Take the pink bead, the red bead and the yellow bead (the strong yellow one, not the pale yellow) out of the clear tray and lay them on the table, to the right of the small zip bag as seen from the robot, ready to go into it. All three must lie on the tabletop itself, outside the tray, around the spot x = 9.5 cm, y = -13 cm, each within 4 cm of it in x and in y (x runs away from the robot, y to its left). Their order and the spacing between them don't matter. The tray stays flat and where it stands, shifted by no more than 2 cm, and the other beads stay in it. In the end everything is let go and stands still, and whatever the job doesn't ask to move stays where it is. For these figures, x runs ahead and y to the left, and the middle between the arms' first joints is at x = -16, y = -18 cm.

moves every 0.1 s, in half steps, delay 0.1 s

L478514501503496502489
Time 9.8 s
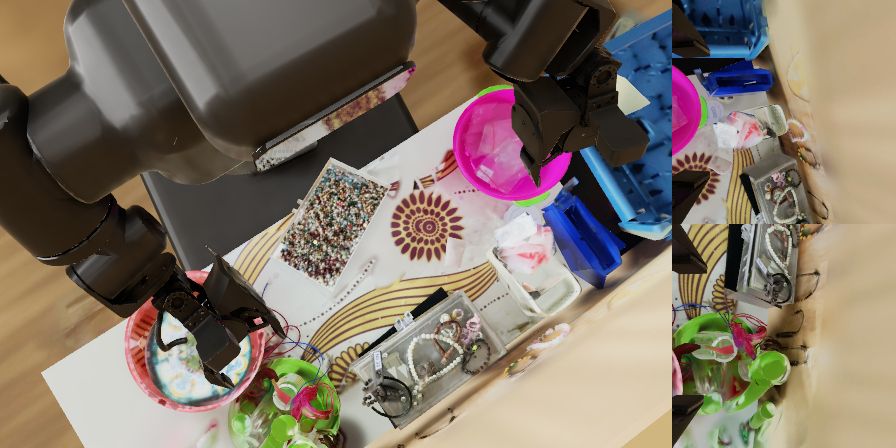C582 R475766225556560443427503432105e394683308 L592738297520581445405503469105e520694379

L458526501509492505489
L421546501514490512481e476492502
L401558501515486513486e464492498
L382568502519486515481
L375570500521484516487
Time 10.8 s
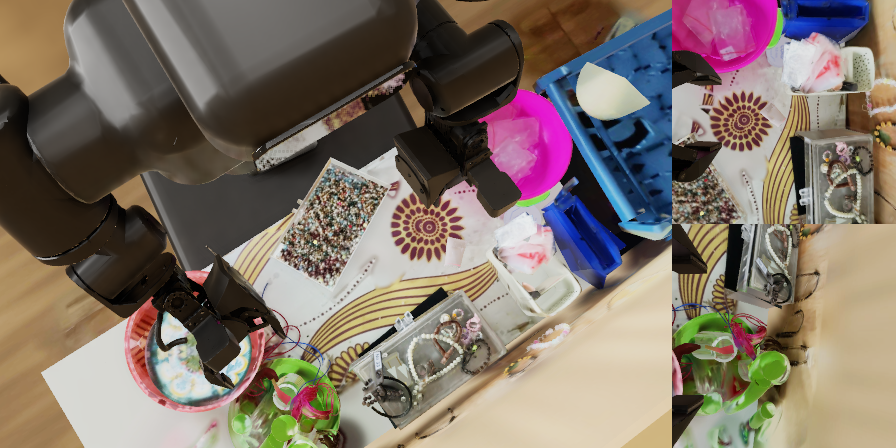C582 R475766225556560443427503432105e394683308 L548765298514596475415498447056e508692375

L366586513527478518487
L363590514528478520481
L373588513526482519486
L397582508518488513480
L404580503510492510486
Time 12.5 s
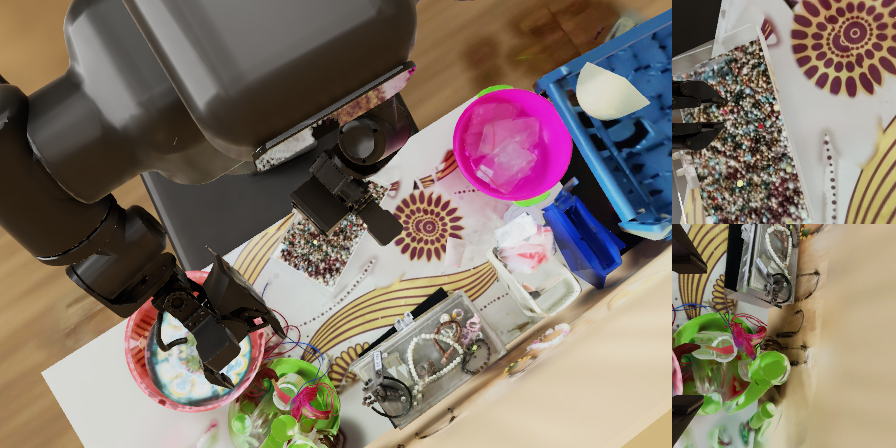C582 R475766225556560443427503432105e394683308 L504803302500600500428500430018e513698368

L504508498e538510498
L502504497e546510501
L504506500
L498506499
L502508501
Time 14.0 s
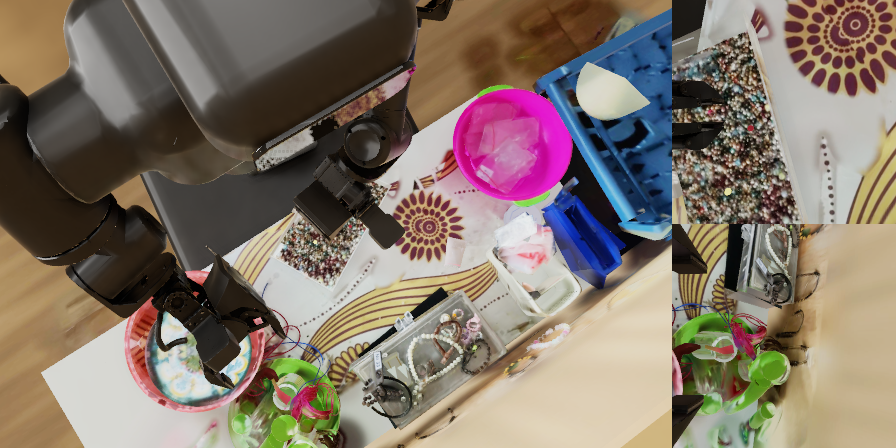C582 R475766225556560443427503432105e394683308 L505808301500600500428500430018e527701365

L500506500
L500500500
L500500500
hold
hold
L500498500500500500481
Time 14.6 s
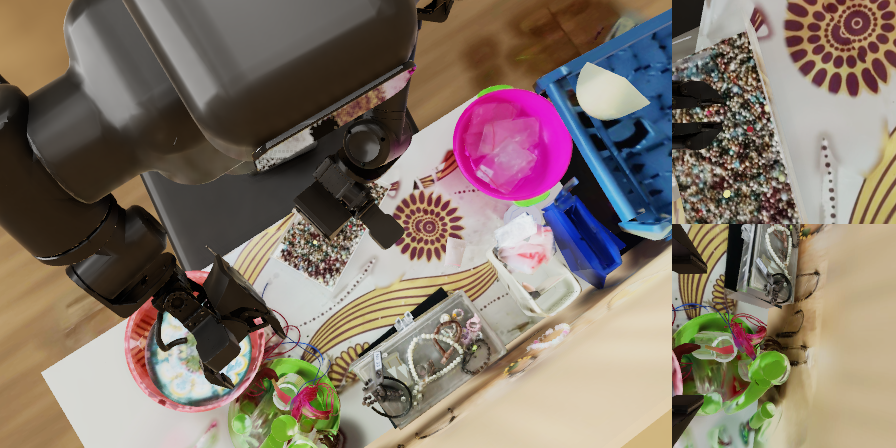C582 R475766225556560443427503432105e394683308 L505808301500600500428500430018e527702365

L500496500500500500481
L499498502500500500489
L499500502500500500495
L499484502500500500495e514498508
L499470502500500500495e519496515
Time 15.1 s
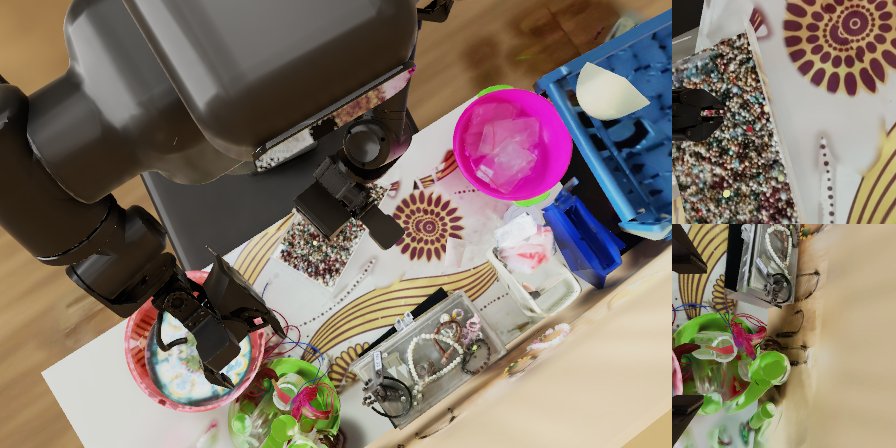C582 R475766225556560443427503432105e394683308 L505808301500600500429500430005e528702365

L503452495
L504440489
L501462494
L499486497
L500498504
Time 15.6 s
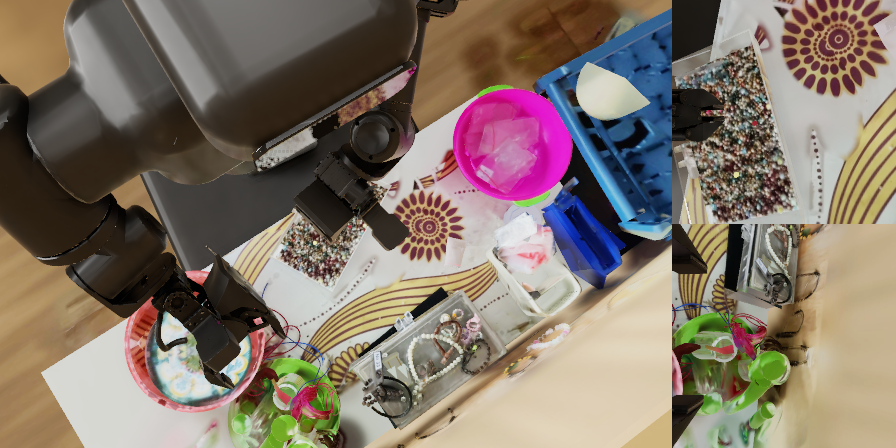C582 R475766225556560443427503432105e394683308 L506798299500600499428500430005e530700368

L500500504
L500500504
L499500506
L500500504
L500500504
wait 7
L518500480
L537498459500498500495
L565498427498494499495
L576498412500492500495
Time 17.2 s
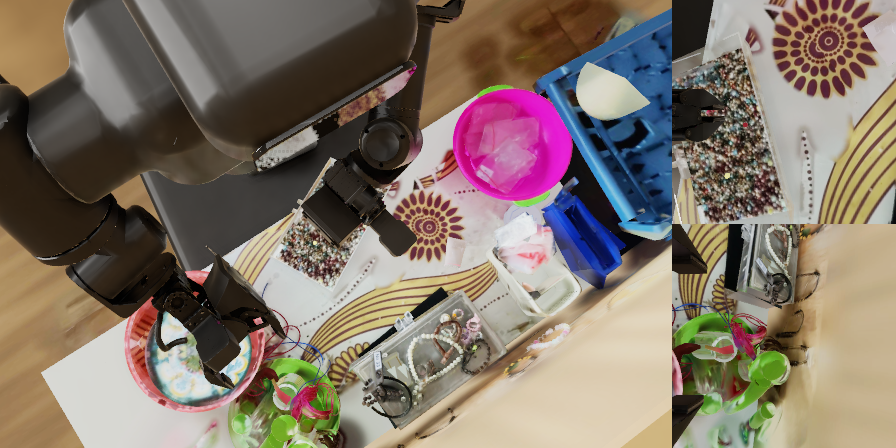C582 R475766225556560443427503432105e394683308 L510798295499600501429500430005e532702365

L584498405501492498495
L586496406499494497495
L579510414e546510420
L572524422498496499495e548504417
L545544450
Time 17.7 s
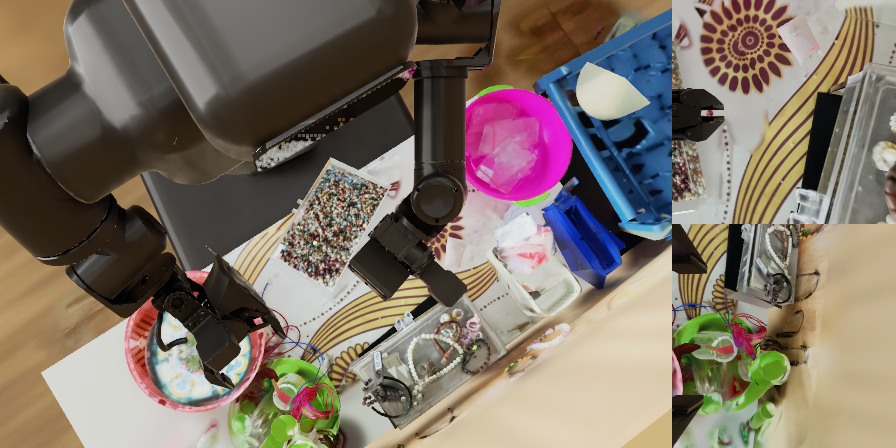C582 R475766225556560443427503432105e394683308 L529799274499600501432500426005e540706348

L523556476
L502550497
L503536499
L502518497500500500514e516498484
L502506497500500500505e520496489
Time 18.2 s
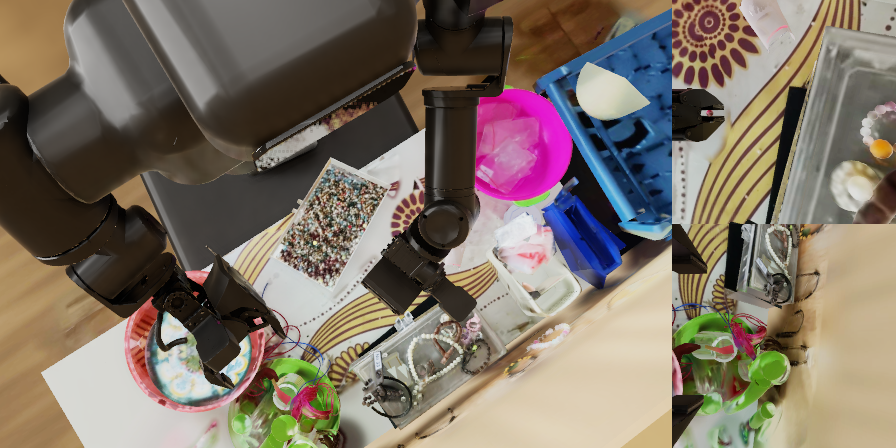C582 R475766225556560443427503432105e394683308 L533809269499600500433500426006e543706337

L505500496
hold
hold
L502500497
L502500497
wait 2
L501474498
L501450498
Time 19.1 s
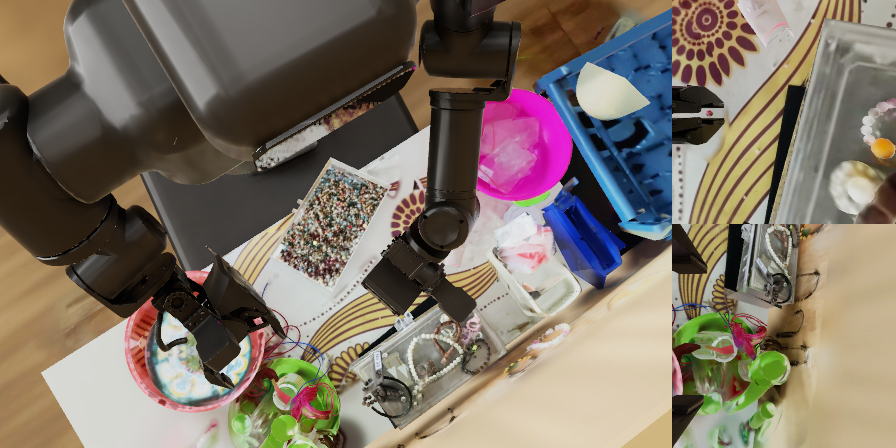C582 R475766225556560443427503432105e394683308 L533809269499600501433500426010e545705338

L486424508
L472410521
L441440547499500502508
L418474566499500502508
L407502583502502501506
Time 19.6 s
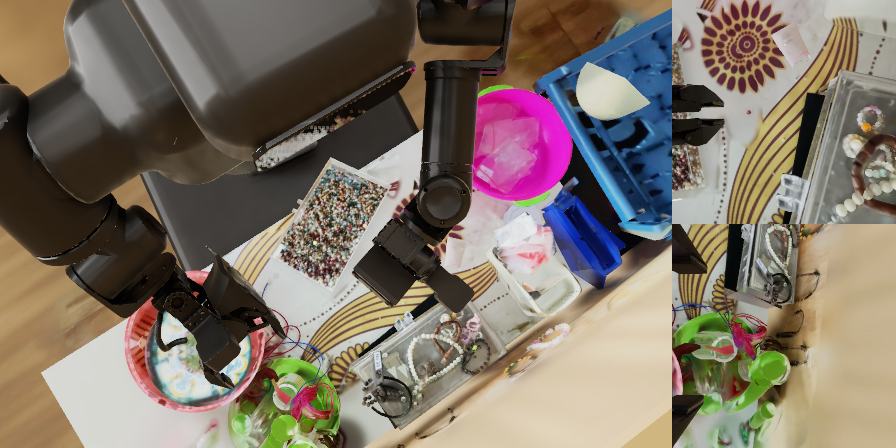C582 R475766225556560443427503432105e394683308 L526793275500600500434500425014e543705349

L409512579
L432536558
L453554542
L480552523
L487540515
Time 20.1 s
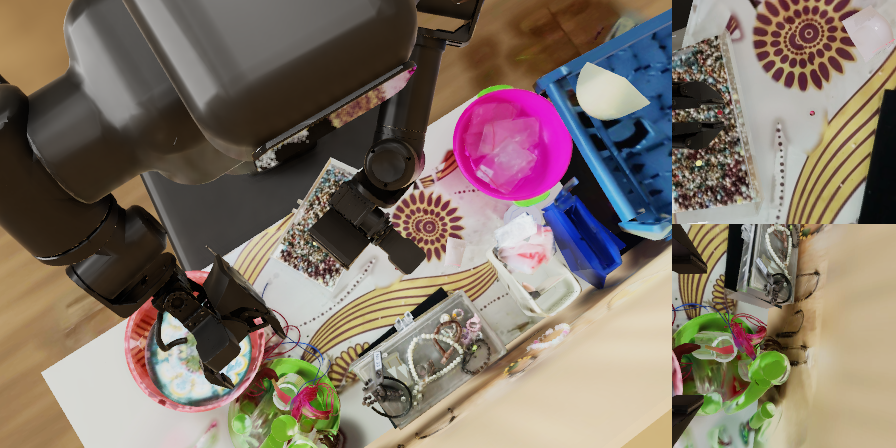C582 R475766225556560443427503432105e394683308 L511800289500600501433500426017e536704359

L494520506e508502493
L498506499e512500495
hold
hold
hold
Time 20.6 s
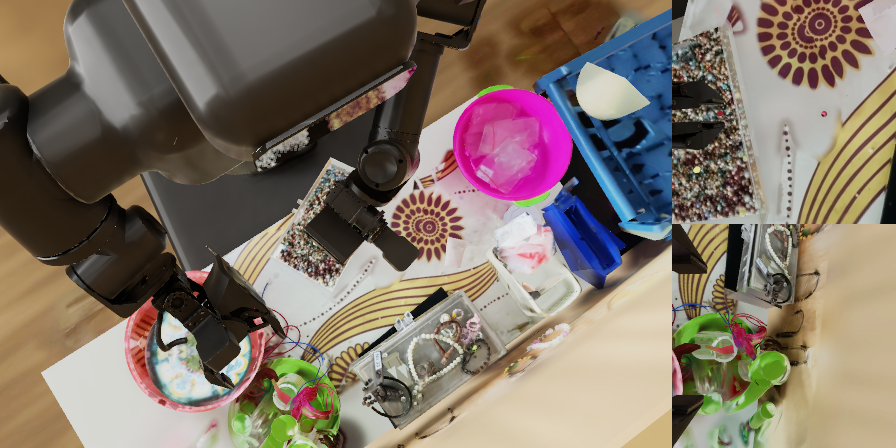C582 R475766225556560443427503432105e394683308 L509804290500600501433501426017e536704357

hold
L502510501
L501520498
L501520498
L498514496
L499506497499500502482
L498500496499500502482e508500498
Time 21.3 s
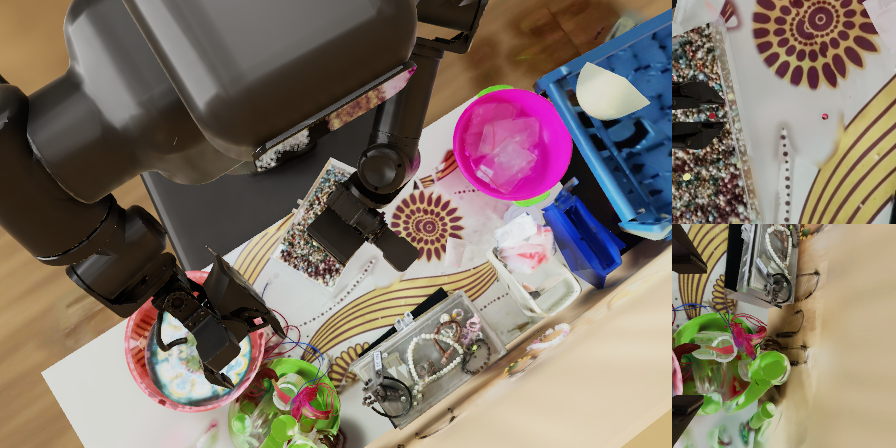C582 R475766225556560443427503432105e394683308 L510808290500600501433501426014e536704356

L497500498497500501489
L500500500498500499495
L500500500500500500495
L500500500500500500495
L499484502
L498470499
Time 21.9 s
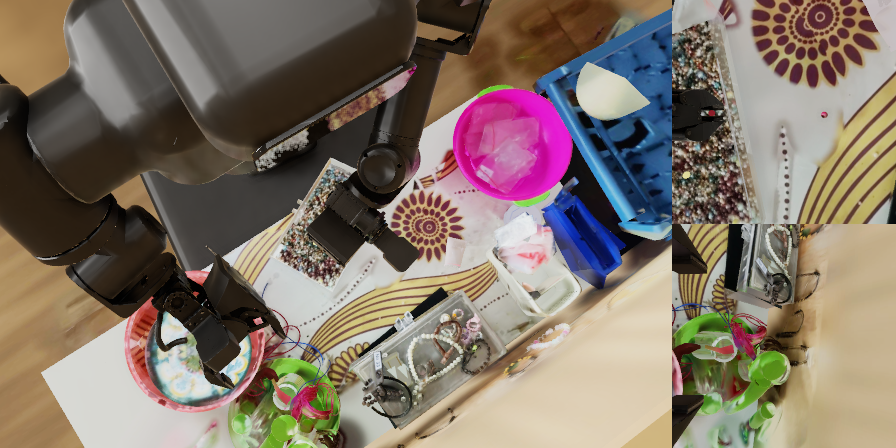C582 R475766225556560443427503432105e394683308 L510807290500600501433500426005e537704356

L499452495
L502440492
L501462494
L498486496
L496498502
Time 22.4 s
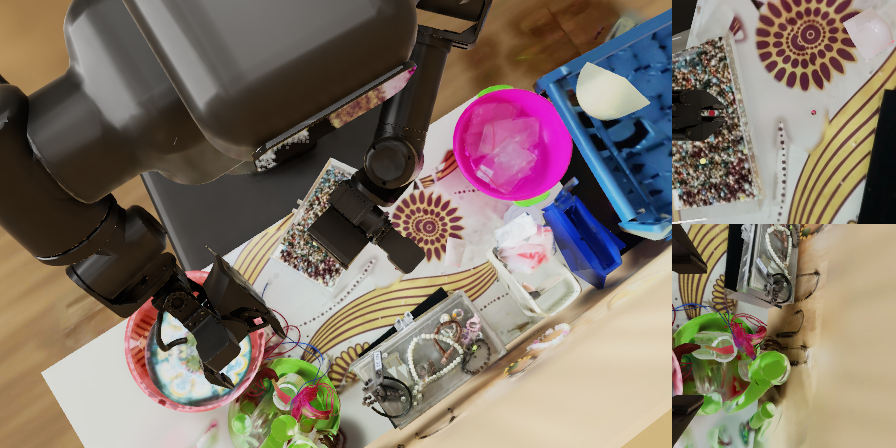C582 R475766225556560443427503432105e394683308 L511798288500600500433500426005e539704359

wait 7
L513500482
L527500465
L549498438
L560498424
L567498414
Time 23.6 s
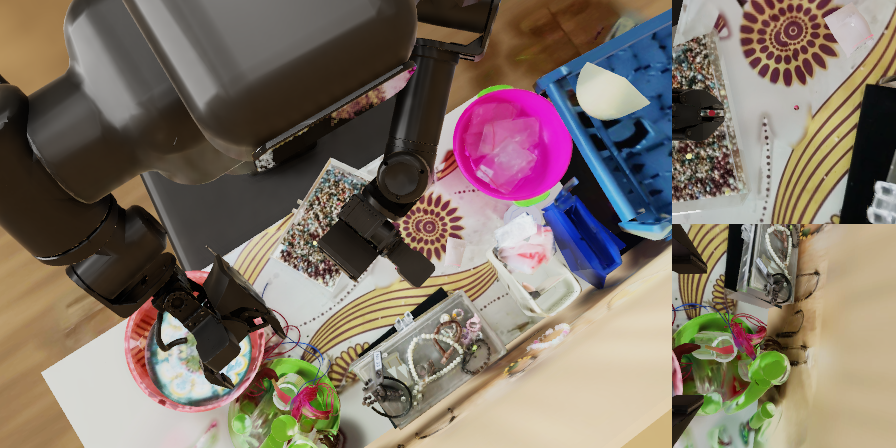C582 R475766225556560443427503432105e394683308 L516798281499600501433500426005e541704353

L567500414
L557520429
L546536443
L528548472
L513550489
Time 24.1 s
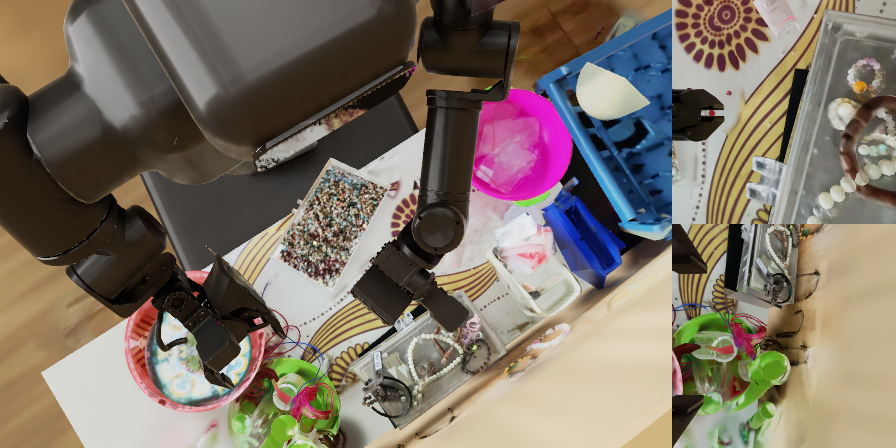C582 R475766225556560443427503432105e394683308 L528802264499600500433499426005e545705336

L503540499
L504528500e513496477
L505514496501500498514e518496485
L505506499501502498505
L504502498
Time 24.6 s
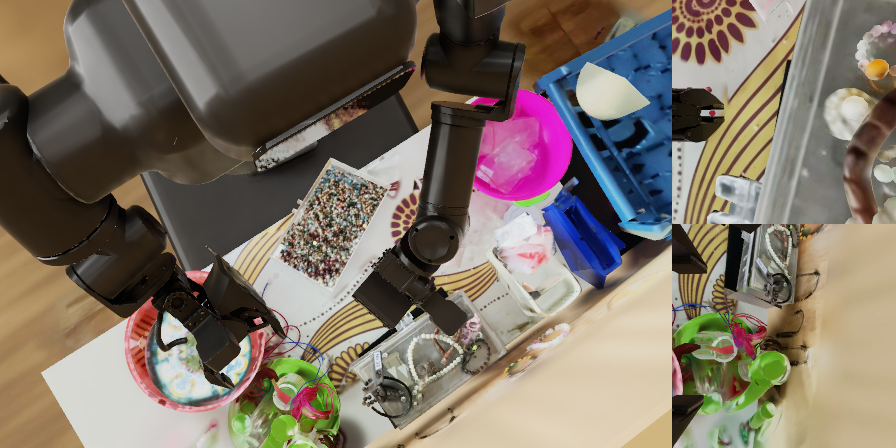C582 R475766225556560443427503432105e394683308 L529809264499600501433500426009e546705330

L505502499
L505500499
hold
hold
hold
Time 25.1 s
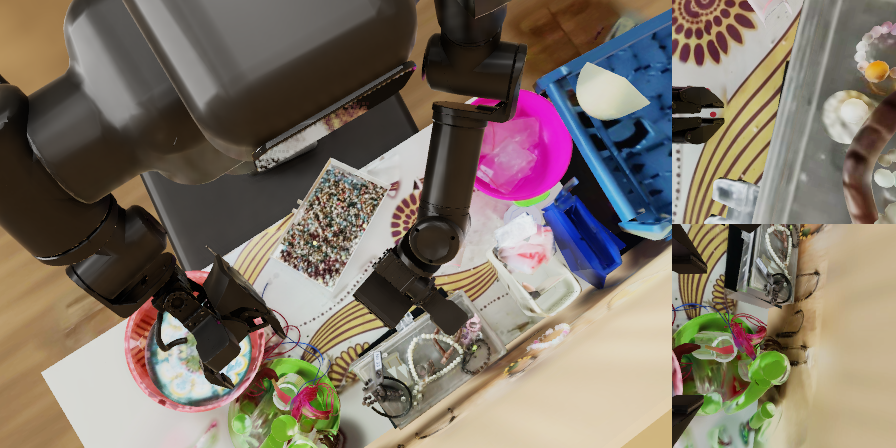C582 R475766225556560443427503432105e394683308 L529810264499600501433500426009e547705331

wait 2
L501478498
L499458497
L480440507
L460430518
L428454533499500502508
L412482542497498501508
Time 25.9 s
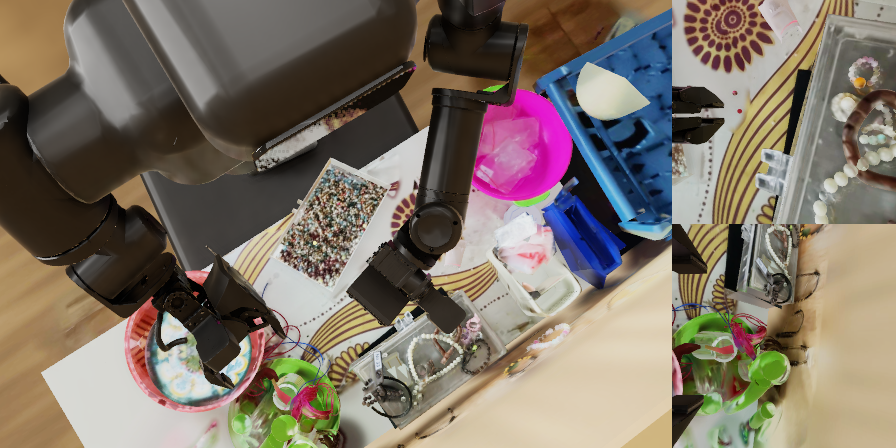C582 R475766225556560443427503432105e394683308 L525797266500600501433501426010e546705338

L400498554500500500506
L398500554
L403506548e462500527
L408512549e465500521
L430526538
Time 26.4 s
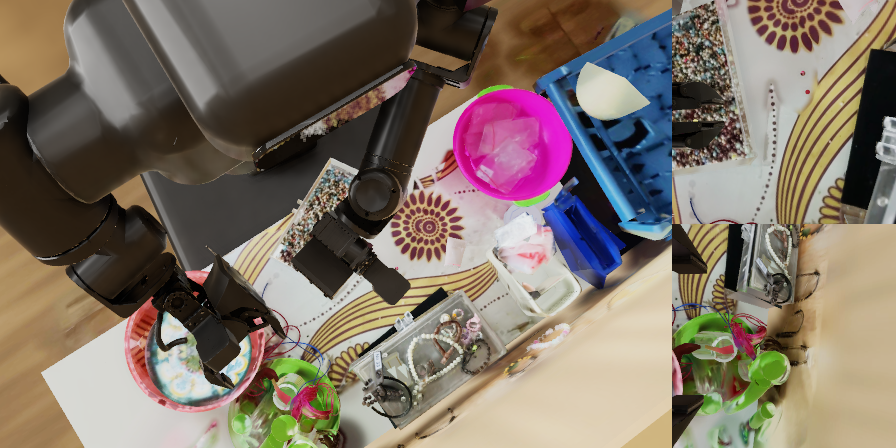C582 R475766225556560443427503432105e394683308 L503797277500600500433500425017e537706347

L444538533
L472538521
L482530515
L495518509
L498506503e507500495
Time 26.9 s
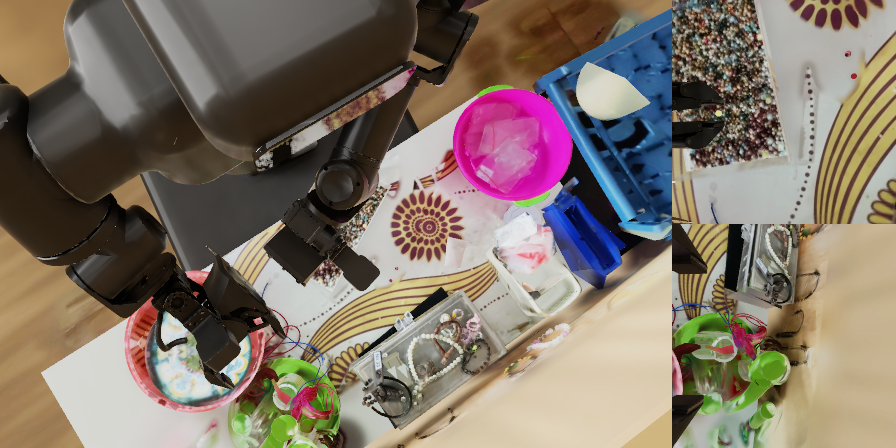C582 R475766225556560443427503432105e394683308 L493804282500600500433500426017e531706347

Le509500496
hold
L503502502
L503502502
hold
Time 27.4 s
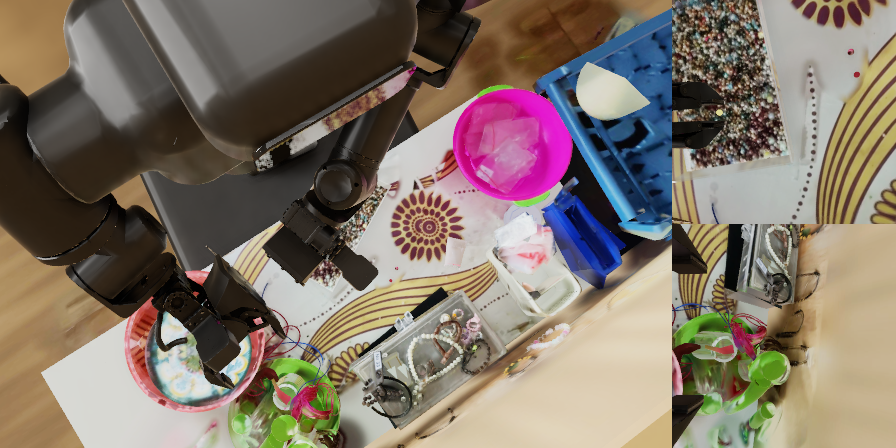C582 R475766225556560443427503432105e394683308 L492804282500600500433500426017e532706346

hold
hold
L500510500
L500520500
L498520499
L498514499
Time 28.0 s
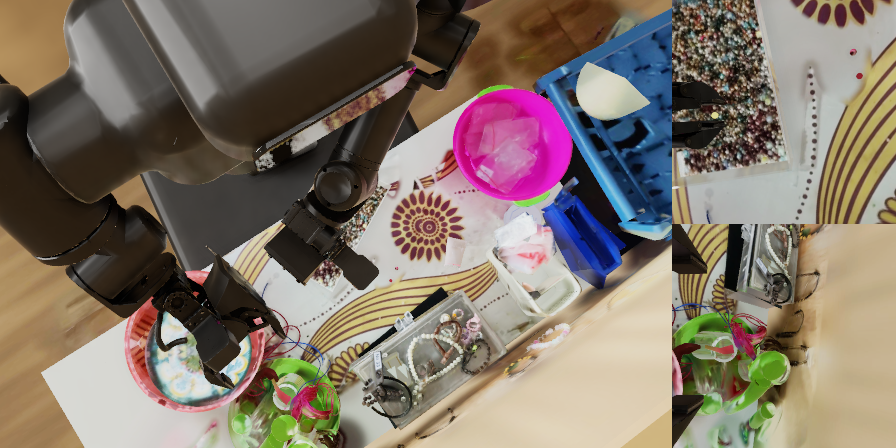C582 R475766225556560443427503432105e394683308 L493807283500600501433501426017e532706345

L497506498499500502483
L497502498499500502483e511500493
L498500496499500502490e510500494
L501500498500502500495
L500500500500500500495
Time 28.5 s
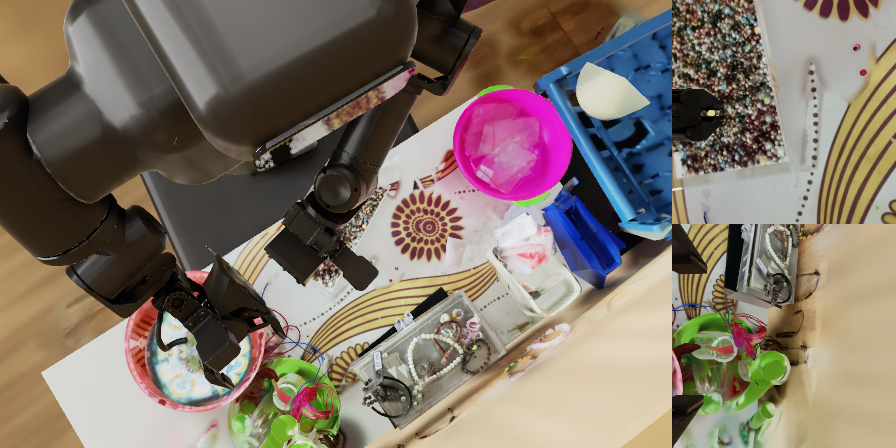C582 R475766225556560443427503432105e394683308 L492808282499600501433500426005e532706344

L500500500500500500495
L500486500
L500470500
L501452498
L502440497
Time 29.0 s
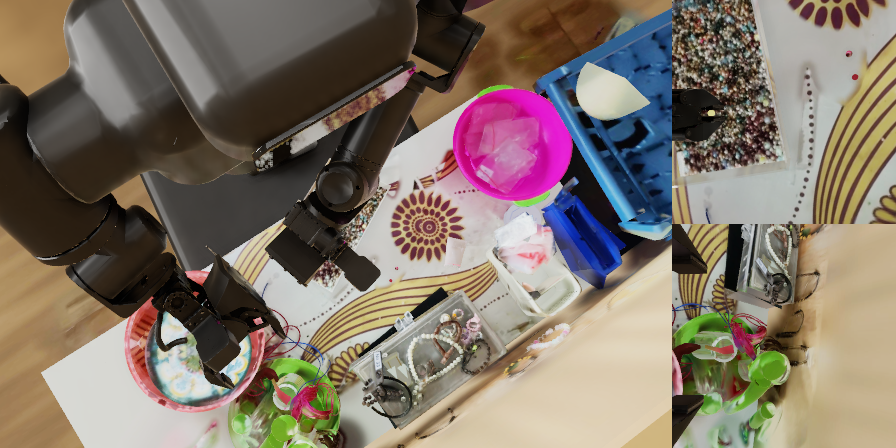C582 R475766225556560443427503432105e394683308 L493804282500600501433501426005e533706345

L501460494
L496486495
L496500502
L496500502
L496500502
L497500505
L498500503
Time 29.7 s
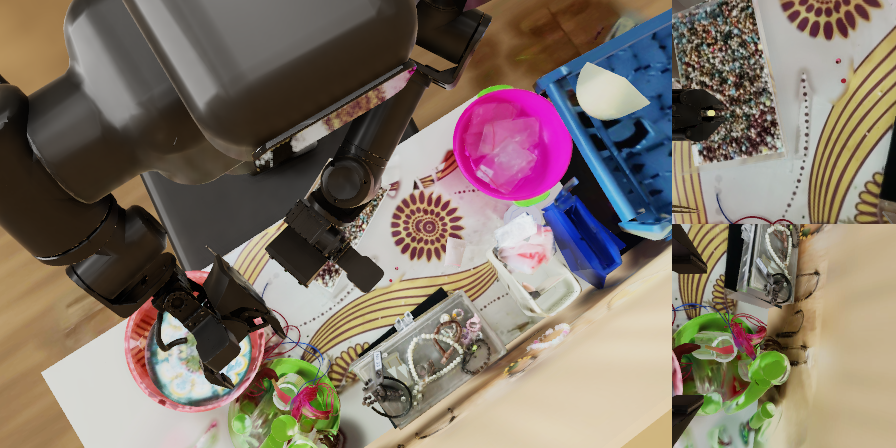C582 R475766225556560443427503432105e394683308 L494798281500600501433500426005e535706347

hold
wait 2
L520498486
L540498470
L575498446
L590498436
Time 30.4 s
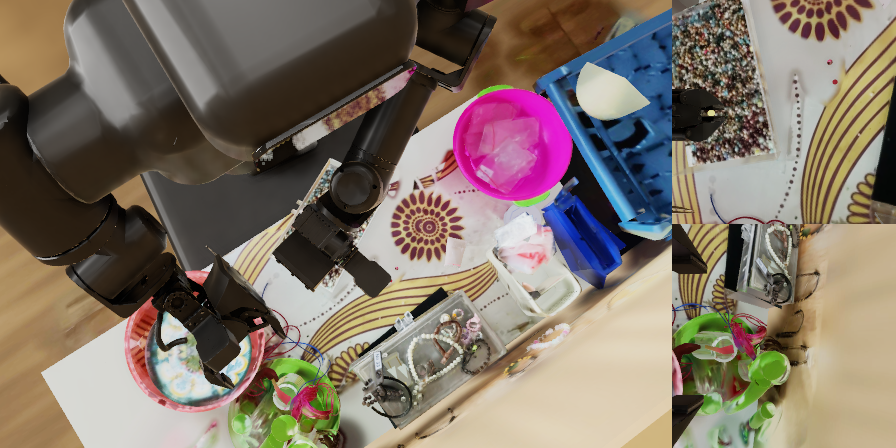C582 R475766225556560443427503432105e394683308 L498798278498600501433500426005e538706345

L600498430
L598496429
L591512437
L580528444
L547544469
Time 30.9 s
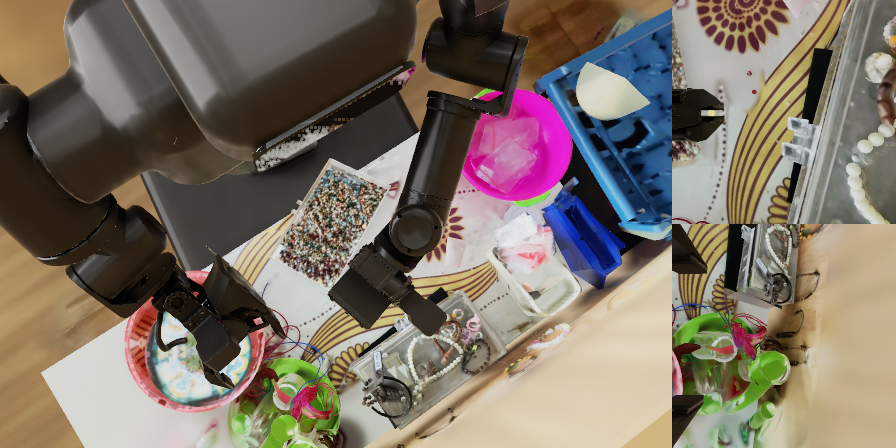C582 R475766225556560443427503432105e394683308 L520799263499600501433500426005e547705334

L522552485
L507546500
L506534501
L504518498499500497514
L502506497499500497505
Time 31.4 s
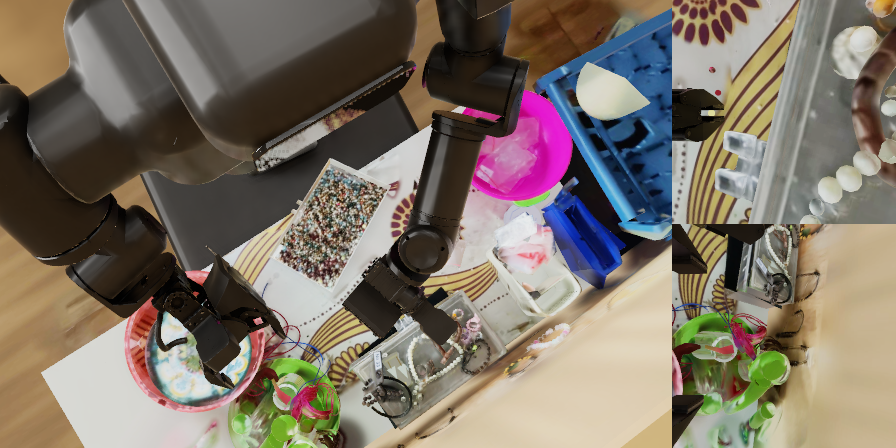C582 R475766225556560443427503432105e394683308 L525809260499600501433500426006e547704326

L500500496e511496493
L500500496e513496494
L505500496
hold
hold
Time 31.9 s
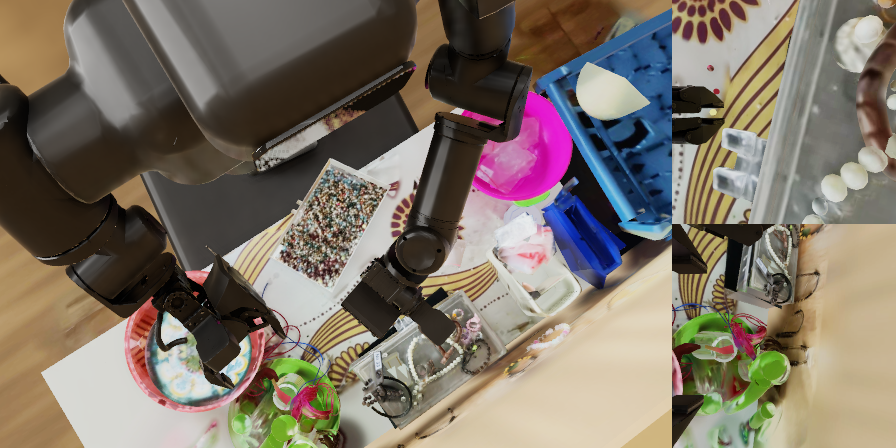C582 R475766225556560443427503432105e394683308 L524810260500600501433501426010e548703325

hold
hold
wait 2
L502476501
L502454501
L492426507499500502535
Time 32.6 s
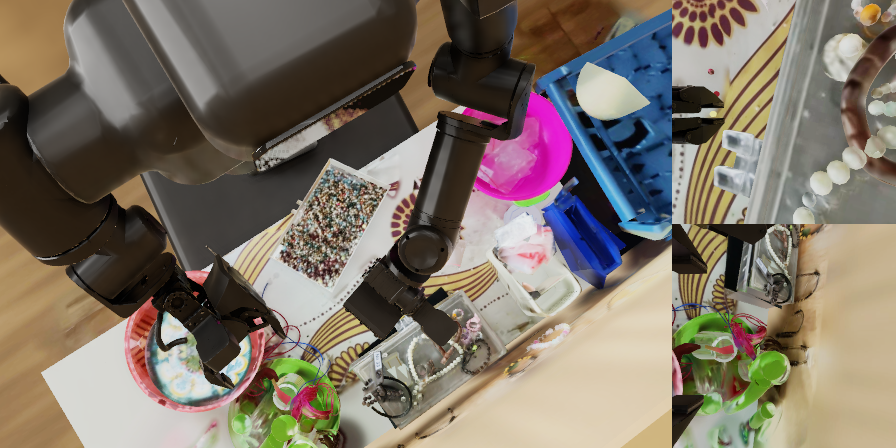C582 R475766225556560443427503432105e394683308 L526807260501600501433501426010e549703327

L484408516498500503535
L477420533498502503525
L473438547499502502508
L474460545
L480472535
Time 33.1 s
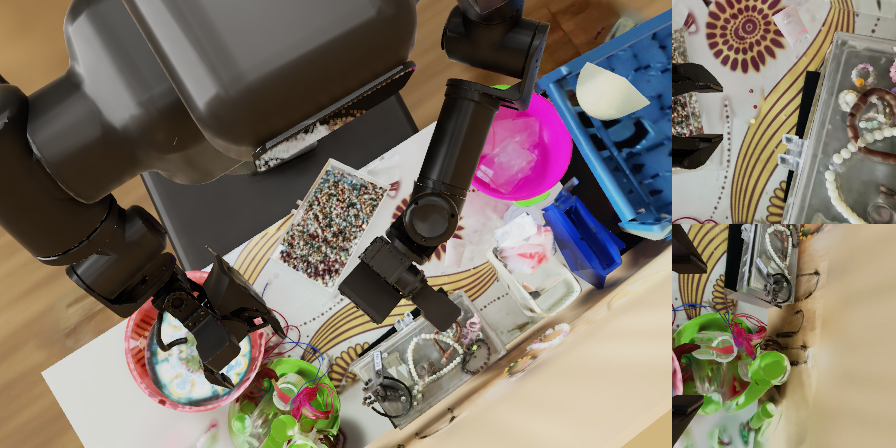C582 R475766225556560443427503432105e394683308 L522789267500600501433501426044e554703339

L490486517
L495496509
hold
hold
hold
hold
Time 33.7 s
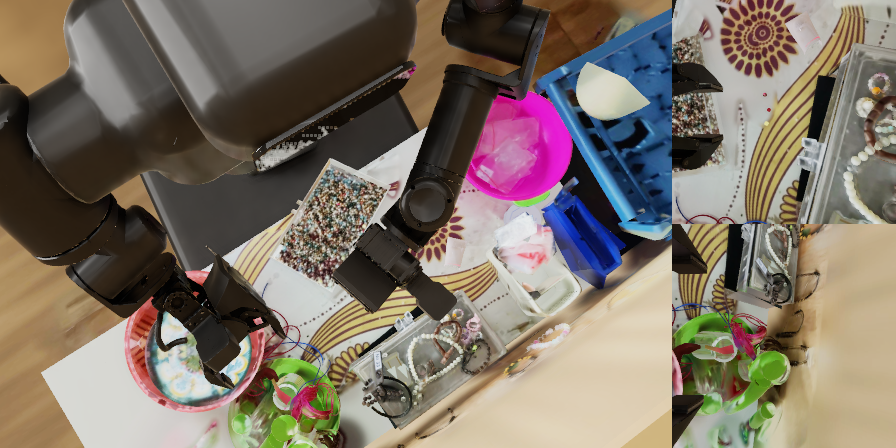C582 R475766225556560443427503432105e394683308 L521787270499600501433500426044e554703344

hold
hold
hold
hold
hold
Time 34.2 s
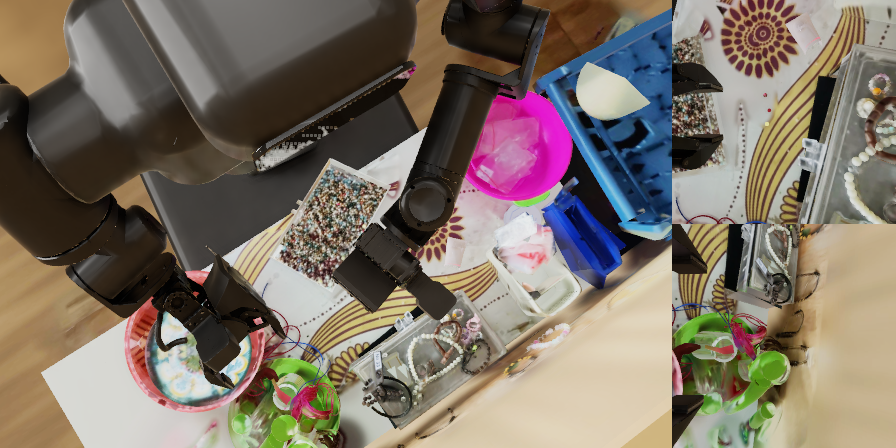C582 R475766225556560443427503432105e394683308 L521787271500600501433500426044e554703344

hold
hold
hold
hold
hold
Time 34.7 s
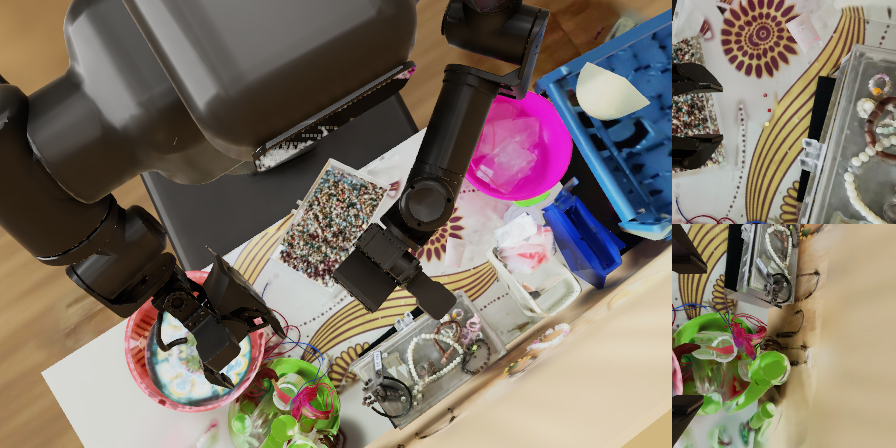C582 R475766225556560443427503432105e394683308 L521787271500600501433500426044e554703344

hold
hold
hold
hold
hold
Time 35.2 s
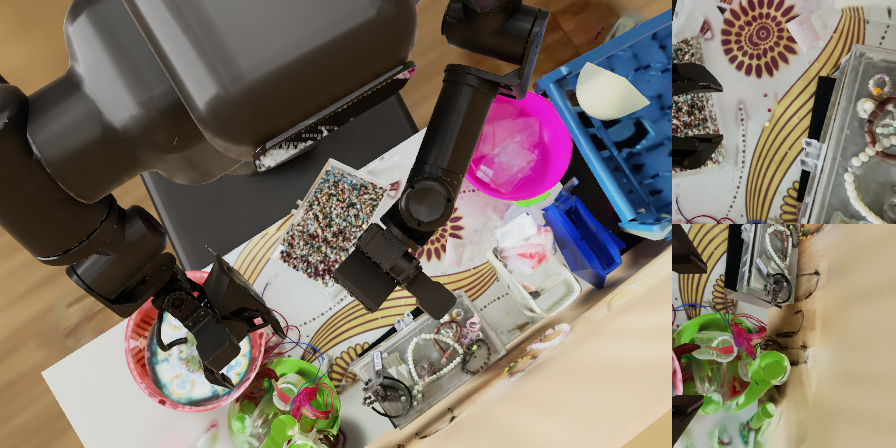C582 R475766225556560443427503432105e394683308 L521787271500600501433500426044e554703344

done
